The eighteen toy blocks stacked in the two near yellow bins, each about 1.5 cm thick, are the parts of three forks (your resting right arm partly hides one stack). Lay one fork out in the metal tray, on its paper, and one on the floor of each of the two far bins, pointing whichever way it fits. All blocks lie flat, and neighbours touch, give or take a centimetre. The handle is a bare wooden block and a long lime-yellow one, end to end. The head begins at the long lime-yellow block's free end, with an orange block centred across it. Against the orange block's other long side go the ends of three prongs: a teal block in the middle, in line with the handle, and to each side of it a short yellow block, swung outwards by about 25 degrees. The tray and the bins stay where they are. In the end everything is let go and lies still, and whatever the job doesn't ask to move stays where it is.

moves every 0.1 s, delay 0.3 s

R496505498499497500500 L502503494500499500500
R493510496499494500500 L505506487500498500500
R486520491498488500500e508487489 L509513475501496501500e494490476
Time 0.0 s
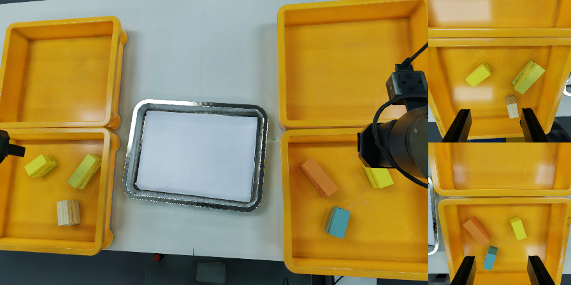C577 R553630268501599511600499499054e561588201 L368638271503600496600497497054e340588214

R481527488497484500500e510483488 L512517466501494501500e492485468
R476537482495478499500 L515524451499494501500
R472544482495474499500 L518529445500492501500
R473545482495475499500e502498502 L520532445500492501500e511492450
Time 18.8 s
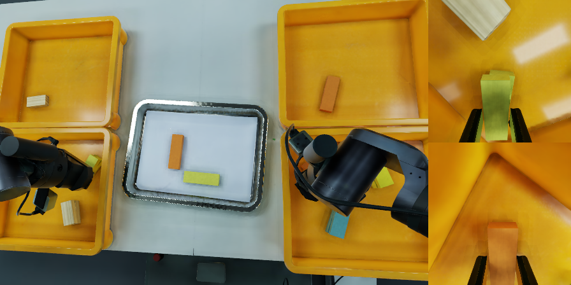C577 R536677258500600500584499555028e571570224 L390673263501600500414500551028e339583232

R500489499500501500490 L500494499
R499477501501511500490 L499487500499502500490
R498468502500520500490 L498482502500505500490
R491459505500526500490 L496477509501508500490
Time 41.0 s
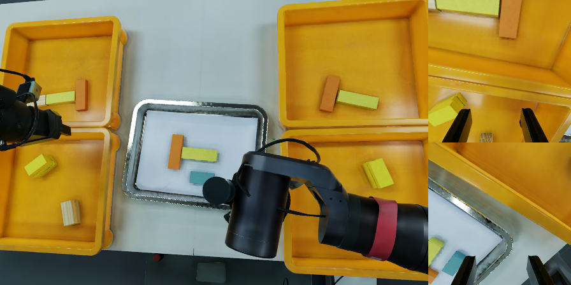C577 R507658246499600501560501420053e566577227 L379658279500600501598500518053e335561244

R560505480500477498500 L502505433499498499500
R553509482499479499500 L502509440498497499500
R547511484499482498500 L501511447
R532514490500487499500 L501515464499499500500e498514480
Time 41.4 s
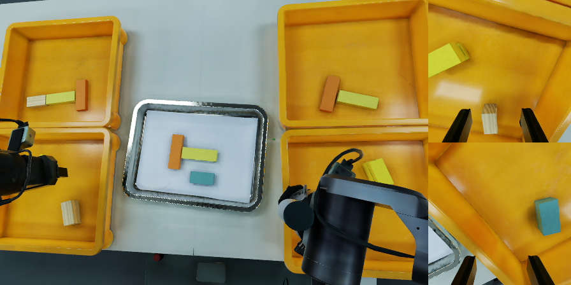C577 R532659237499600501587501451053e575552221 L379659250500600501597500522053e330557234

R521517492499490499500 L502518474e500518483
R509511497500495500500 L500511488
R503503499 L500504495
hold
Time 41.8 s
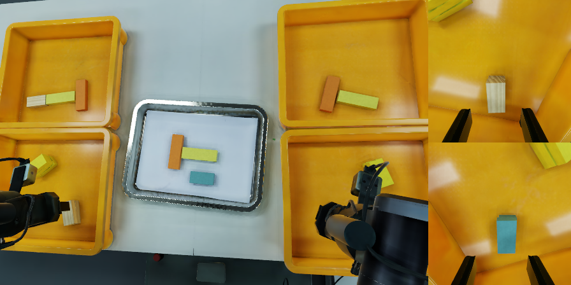C577 R544665233500600500595500468053e576545220 L380664237500600501597500523053e329560228

hold
hold
hold
R501505500 L500505500
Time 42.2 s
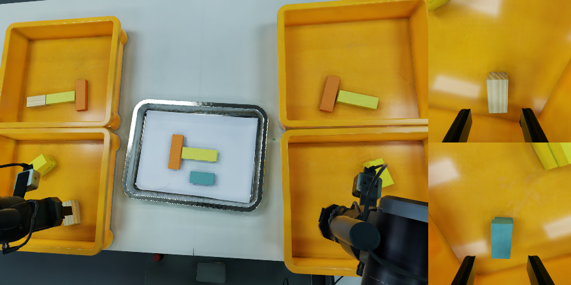C577 R544665233500600500595500468053e576547219 L380665237500600500597500524053e329562227

R500510500500501500500 L501509499
R499513500 L501512499
R500514501500502500500 L501514499
R500513502 L501514499
R499512502 L501512499
R499508502500501499491 L501508499500499500491
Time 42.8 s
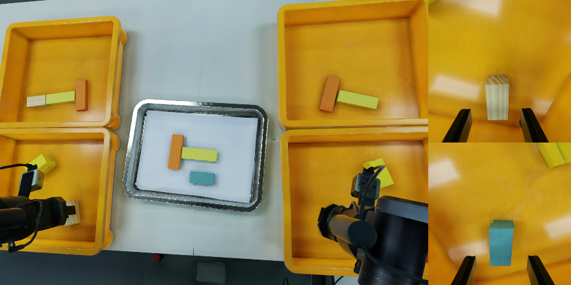C577 R544670233500600500594500467053e576550219 L380670237500600500597500524053e330565226

R499505501500501499491 L500505499500499500491
R499502502500500500460 L500502499499500500460
R500501502500500500460 L500501499500500500460
R500501501500500500468 L501500500500500500468
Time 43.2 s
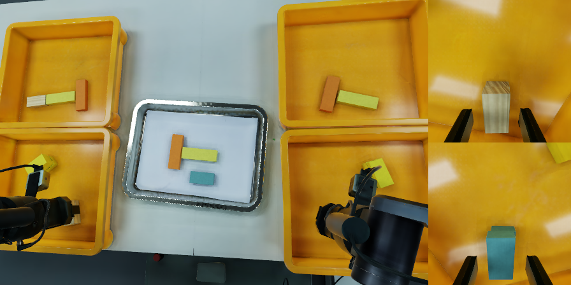C577 R544673233500600500594500465039e576554218 L380673237500600500597500525038e331568226

R500501501500500500473 L501500499500500500471
R500500501500500500472 L500500500500500500471
R500500501500500500472 L500500500500500500471
hold
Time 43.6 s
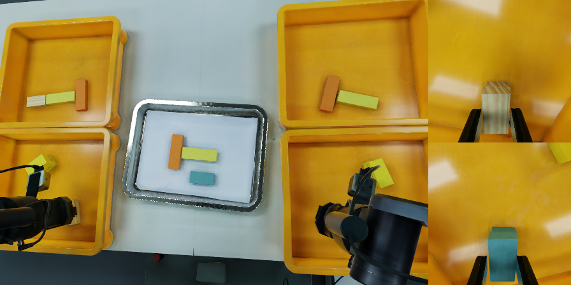C577 R544674233500600500594500465029e576554218 L380673237500600500597500525029e331568226

R500496501 L500495500
R500492501 L500490500
R499484503500504500490 L504481504500496500490
R499478505500509500490 L509473507500492500490
R498475516501513500490 L525472517501488500490
R497474526500516500490 L537475524501485500490
R494477541501520500490 L551480532501483498490
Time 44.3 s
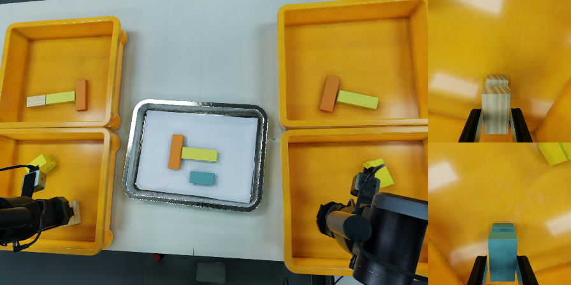C577 R544668234500600500591500459029e576550220 L382666237500600499595500531029e331568228

R493481550501523500490 L555485536501482499490
R492488555501524500490 L558490538502482499490e544556526
R492492557502524500490 L558493537501482499490e551549528
R490495557502525501490 L557496536500481499490
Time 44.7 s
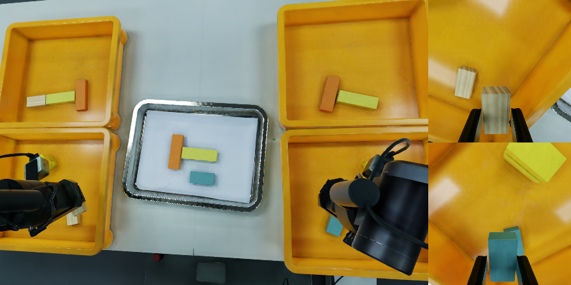C577 R542658250501600499572499431029e575547224 L402658249499600499583501556029e342582236

R491496557501525501490 L557496537501481499490
R491498557501524500490e488539518 L557498536501481499490
R490500558501524500490e484541520 L557499535501481500490e556507535
R489504556501525501490 L556502535501481500490e556499535
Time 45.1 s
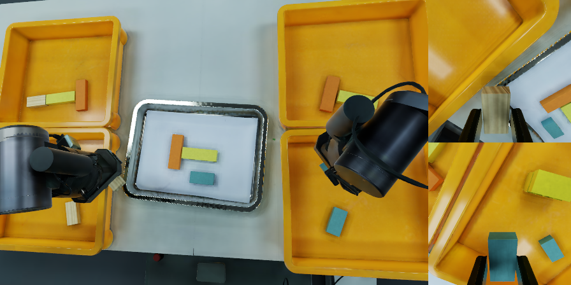C577 R540657273501600499543499409029e572557231 L426657263500600499563501577029e364597248

R490505556501525501490 L557503536501482500490
R490509553500524501490 L555507534500482500490
R490512551500523501490 L555509534501481499490
R492518540501520500490 L546515529501483500490e549486515
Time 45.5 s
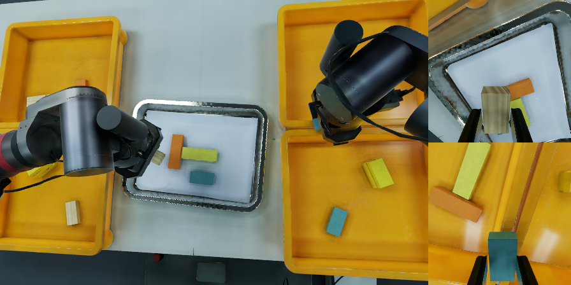C577 R538659293501600500512500401029e565569240 L446658275499600500542501591029e384599257

R494522530501517500490 L539520524500485500490e544483512
R496522516500514500490 L523522517500489501490
R497519509500511500490 L513522508500492500490
R499511503500505500490 L504513503500495500490
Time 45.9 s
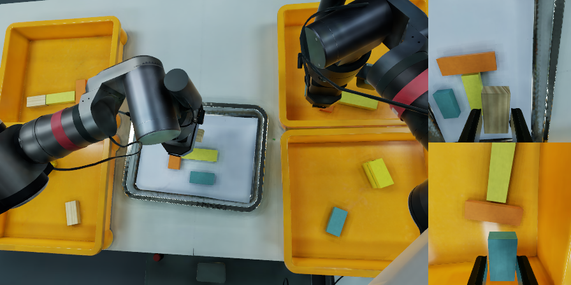C577 R535667310500600500479500402029e553579251 L467666287500600500516500599029e405597261

R499503502 L501504501
R499499502
R499499502
R499499501
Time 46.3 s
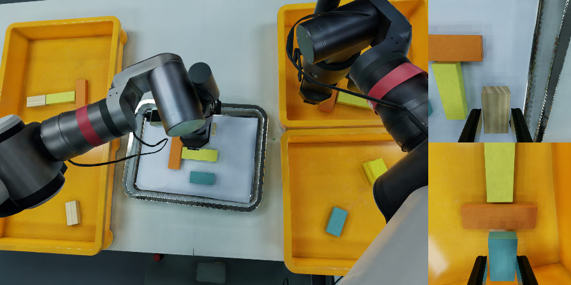C577 R535671311501600500472500404029e549582253 L469670289500600500511500599029e411595261

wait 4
R497503502 L501503500
R495507504 L502507500
R496511502 L501510500
R499512500 L500512500
R501510499 L499510499e501496504
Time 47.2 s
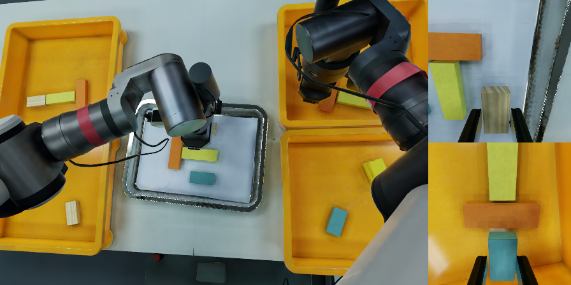C577 R534672312500600500472500404029e548582254 L469671289500600500510500600029e412595261

R501507499 L499508498e500494506
R502504499 L498504502
R503503499 L498503502
R502503498499501500514 L499501501500500500514
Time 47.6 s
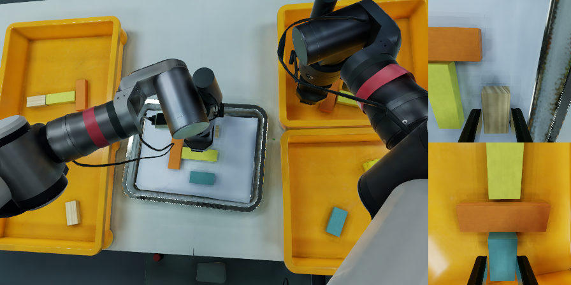C577 R534676313500600500472500404029e545584255 L470675288501600499510501599029e413595261

R501502498499501500508 L500500500500500500506
R499501499500500501506
Le499496504
Le499496504
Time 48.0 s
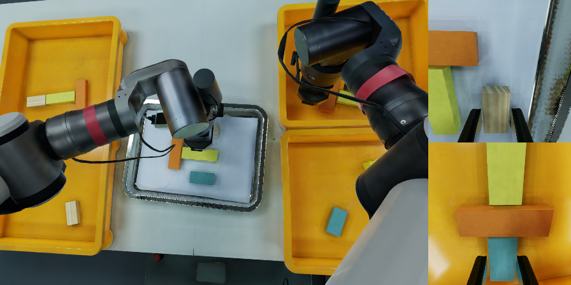C577 R535677312501600500472500404037e545584255 L469676289500600500510500600037e413594262

L498500502
hold
hold
R500494500 L500498499
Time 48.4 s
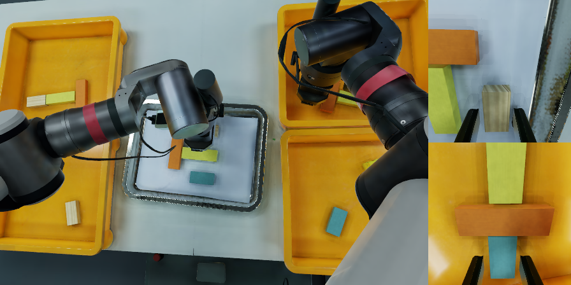C577 R535677312500600500472500404036e545584255 L470676289500600500510500599035e413593263

R500488500 L500495500
R501475497500494500500 L500490500
R502467492500488500500 L500487501
R505464475500481499518 L500486497500500500512
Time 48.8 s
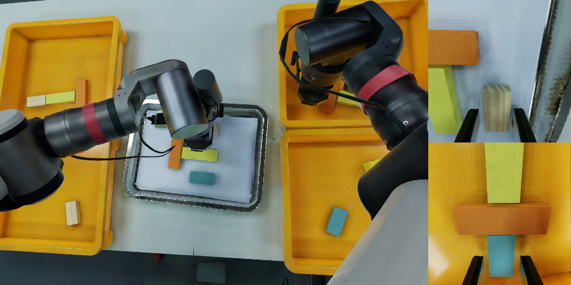C577 R535673312500600500474500404036e549581253 L469675289500600500510500599035e412593263

R507466458500475499518 L499486493500500500512e491493509
R510475442499472500511 L498490485500500500507e489496507
R511483435500471500500 L497493482
R511491430500470499500e531469455 L497496475
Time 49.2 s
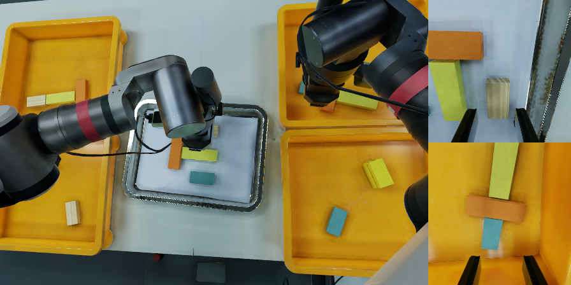C577 R536660303500600500498500400052e559574246 L469670287501600499510501600045e410593264

R511495430499469499500e524467458 L496498472
R510499429499470500500 L495500469
R511501430499471500500 L495500468
R511506428499470499500 L495501469
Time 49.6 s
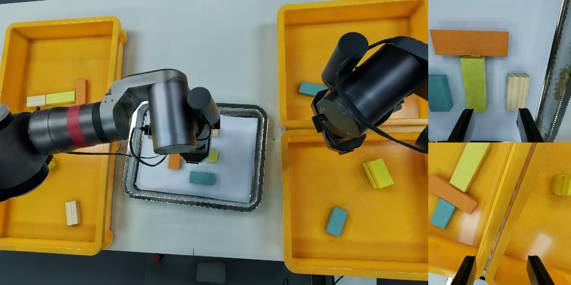C577 R539655272500600501547501412053e572558229 L468667277501600500510500600046e405594264

R511510429499470499500 L496502472
R509518437498473500500 L496502476
R507525446498476500500 L496502478e497500501
R503528466499482500500 L496503482e498498503
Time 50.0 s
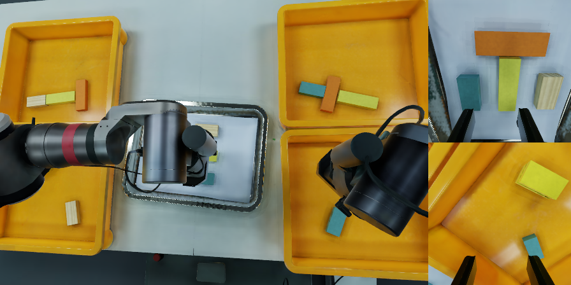C577 R543658245500600501580501440053e576547219 L467667265501600500510500600046e402596262

R502528481499487500500 L498503487
R501516495500493500500 L499502493
R500505499e500507494 L499501497
R500500502e500502495
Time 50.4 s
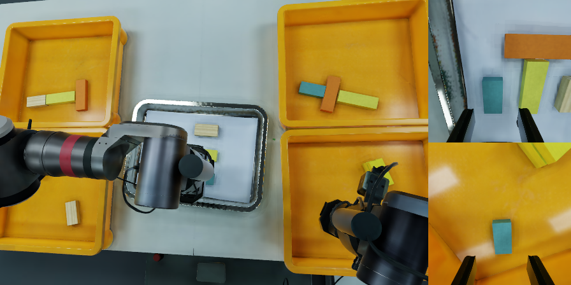C577 R545668233500600500592500461053e576548215 L466668259500600500510500600046e401597262

hold
hold
hold
hold
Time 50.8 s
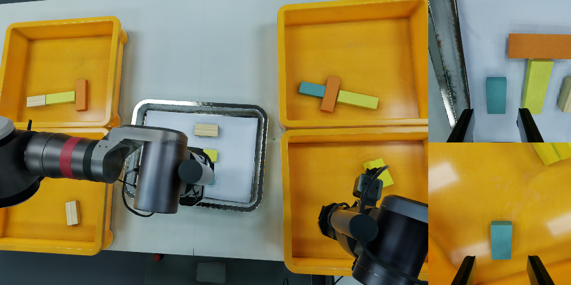C577 R545669233500600500593500462053e576551213 L466668259500600500510500599046e401597262

hold
hold
hold
hold
hold
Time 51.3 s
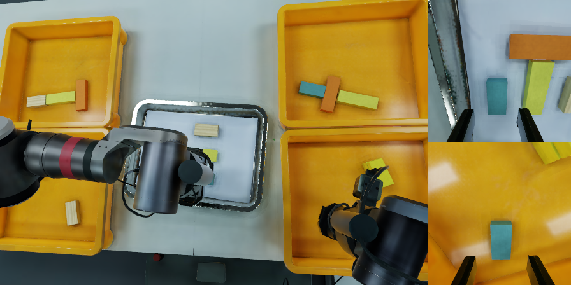C577 R545669233500600500593500462053e576552213 L466668258500600500510500599046e401597262

R500505500 L501505500
R500509500 L502509500
R499513500 L502513499500501500500
R499515500 L502515499
R499514501 L501514499
R499512501 L501512499
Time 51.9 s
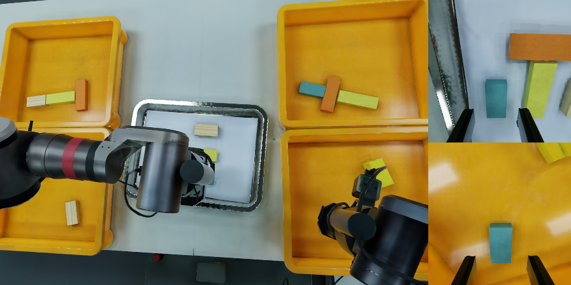C577 R545673233500600500593500462053e576556212 L466672259501600500510500599046e402598261

R500508501500500500491 L501508499
R500505501500500500491 L501506499
R500502501500500500460 L501503499500501500460
R499501500500500500460 L500502499500501500460
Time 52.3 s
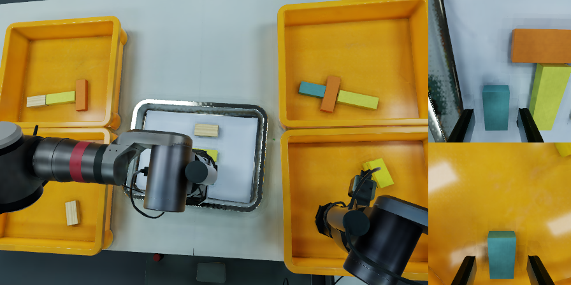C577 R545677233500600500593500462048e575560211 L466676258500600500510500599046e403599260

R499500501500500500468 L500501500500500500467e502497504
R499500501501500500473 L500500500500500500472e502496504
R499500501501500500472 L500500500500500501472
R499500500500500500472 L500500501500500501472
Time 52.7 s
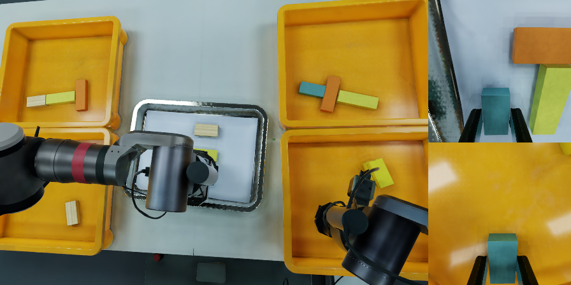C577 R545678233500600499592500462029e575560211 L467677258501600500511500599029e403599260

R499495500 L500496500
R499490500 L500491500
R497479502500503500490 L499481502
R494471502500507500490 L497475504501499500490
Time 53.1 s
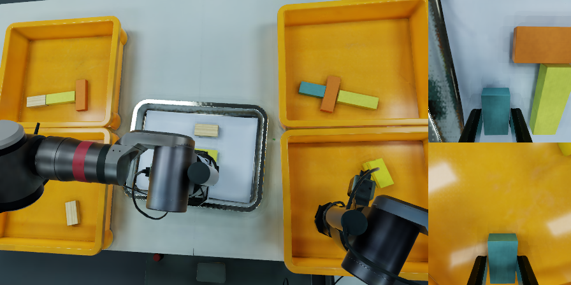C577 R544676233500600500592500462029e575558211 L467676258500600500511501599029e403598261

R479467508500511500490 L488469511501498500490
R466466512500514500490 L480466516
R450472521501516501490 L468469526500497500490
R443479525501517501490 L461474531500497499490
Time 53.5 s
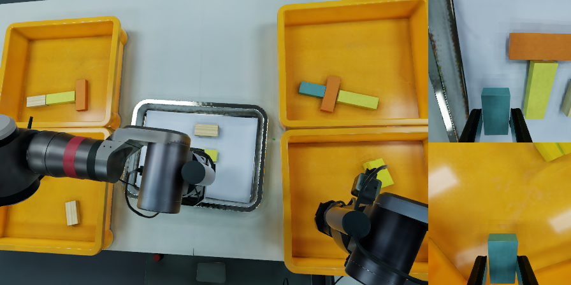C577 R539665235501600499586498449029e575557213 L463665260500600500510500600029e397594264

R435486527502517502490 L454482536501497500490
R435491527502517502490e468577510 L454486536501497500490
R434495527501517502490e456576517 L454490536500497500490
R435497528501518502490 L453494536500497500490
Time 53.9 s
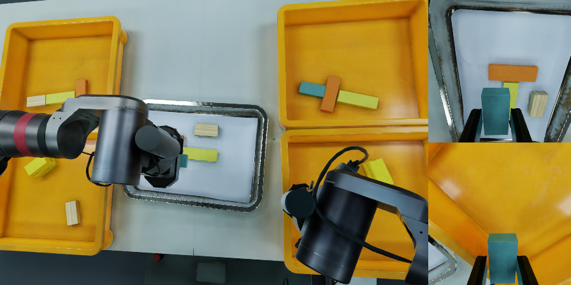C577 R517658244502600499570498429029e568573217 L447656274500600500506500600029e383587268

R435498527502517502490 L453497535500496500490
R436499526501517501490 L452499536500496500490
R436500525501517501490e441527540 L453499536500496500490
R436500526501518501490e441517539 L452499536500496500490
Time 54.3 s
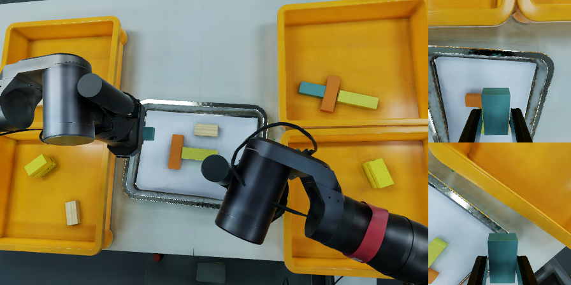C577 R492657254501600499548499412029e549596227 L428654289500600500503500600029e368580268

R438501526501517500490 L453502536499496500490
R438503525500517500490 L452505536500496500490e489497493
R439507524500517500490 L455512534500496500490e495503494
R440510524501518500490e444493524 L457519532500495500490
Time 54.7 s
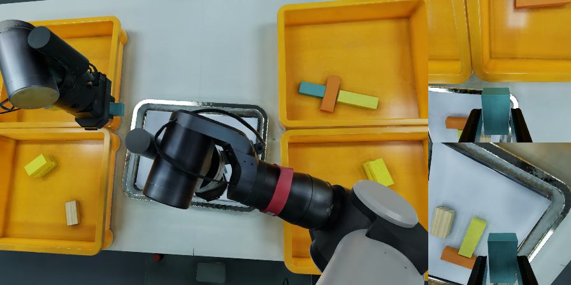C577 R470657264500600500526500403029e528605239 L411654302500600500500500600029e360576266

R448516521501516500490e455489522 L469526524500496500490
R458520518501512500490 L480531516499497500490
R474522511500510500490 L491529507
R485522506500508500490 L497525503500498499490
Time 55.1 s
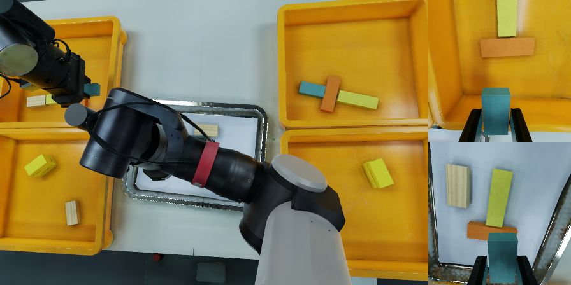C577 R446662273500600500501500400029e506606246 L393661316499600501495499600029e359577265

R495513504500505500490e496495507 L501514501
R498503502e502495508 L501505499
R501500504 L502500501
R500500501 L502499501
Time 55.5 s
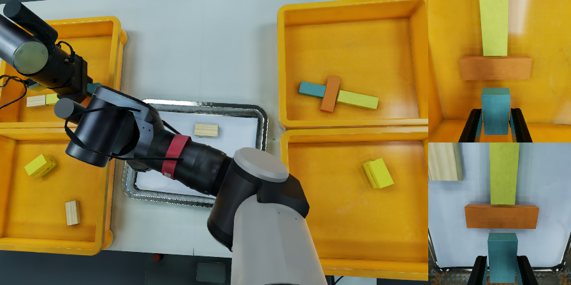C577 R438670276500600499489499401029e497604249 L390671317500600500493500600029e362580265

L502499501
L503499501
L502500501
L502500501
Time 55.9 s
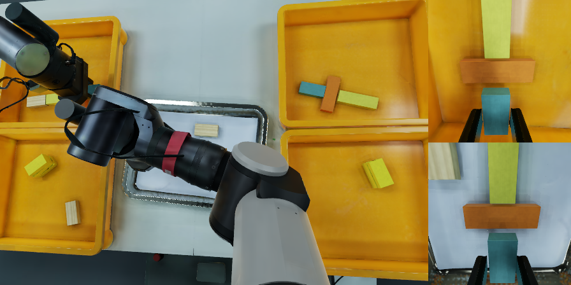C577 R438670276500600499489499401029e497603250 L390671317500600500493500600029e363581265

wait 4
R497504500 L501504500
R493508500 L503507501
R495511499 L502510501
R498511499e499493509 L501512501
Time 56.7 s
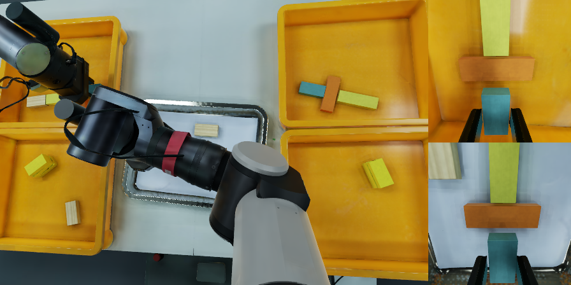C577 R438671277500600500489500401029e497602250 L391672318500600500493500600029e364581265

R502510499e503492512 L499510500
R504508502 L498508499
R504506500 L496506499
R503503499 L496504498
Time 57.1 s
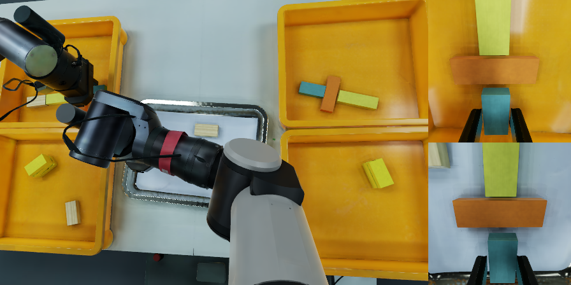C577 R437675277499600500489500401029e496602251 L392675318501600500493500600029e366583265

R502502499500500499514 L498502499500499500514
R501502498500500500507e502494508 L498502499500499500507
R500502498500500500505e502494508 L498501500500500500505
R502500501
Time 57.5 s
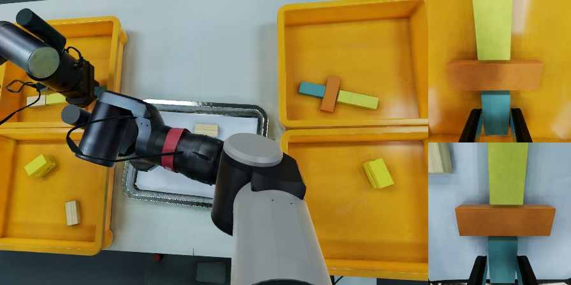C577 R438676277500600500489500401029e497601253 L391677318500600500493500600029e366584265

hold
R501501498
hold
hold
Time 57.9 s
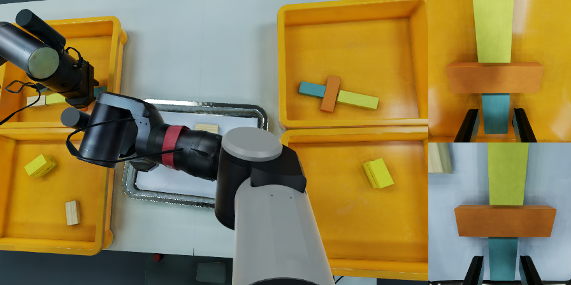C577 R438676277500600500489500401036e497600254 L390677318500600500493500600036e366584265

hold
R500496501 L500494499
R500492501 L500487500
R501486501 L497474496499496501500
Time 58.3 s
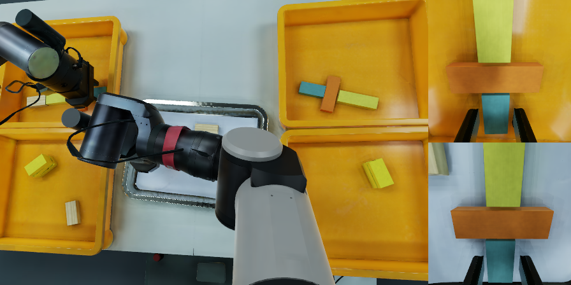C577 R438676276500600500489500401036e498599255 L391677318501600500493500600036e365583265

R502482501 L494464492500493501500
R510484506500500500512e513491513 L483464477501490500518
R518487509500500500512e520490514 L473470460500487500518
R529492515501500499507 L464481446499486501511
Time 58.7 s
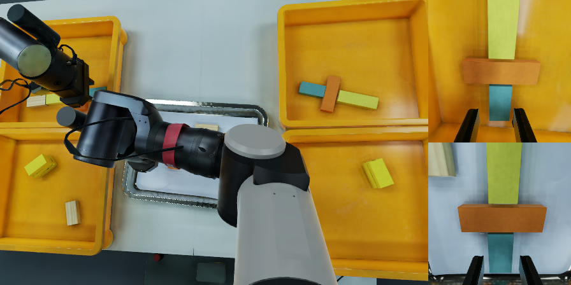C577 R439671277500600500489500401038e501598257 L389666315501600501485499599039e356578261

R533495515 L463487442499485500500
R536498516 L461495439499485500500e462475452
R536499515 L460498440499485501500e469471453
R532501513 L464502443499486501500
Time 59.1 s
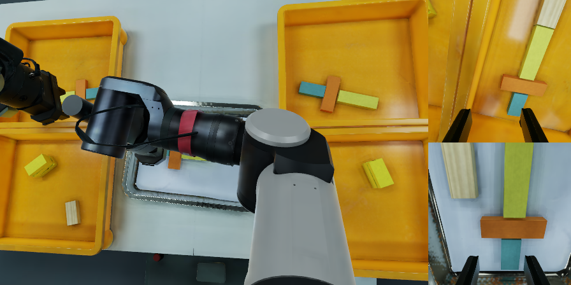C577 R448668282500600501489501401047e508595260 L377658298501600501466500594053e341569250

R529502512 L467504449499487501500
R522503509 L476509461499490500500
R518503507 L482513472499493501500
R509502503 L492509486499496501500
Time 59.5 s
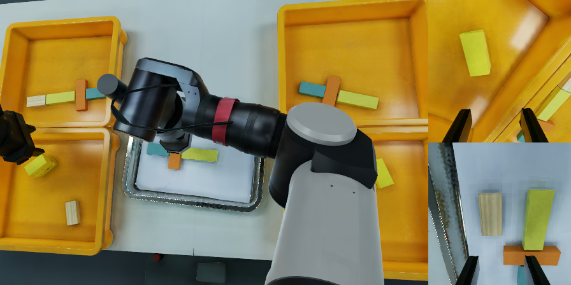C577 R462668288500600501489501401047e519594260 L361659274501600501446500584053e330557235

R504501500 L498503494
hold
hold
R500506499 L500504500
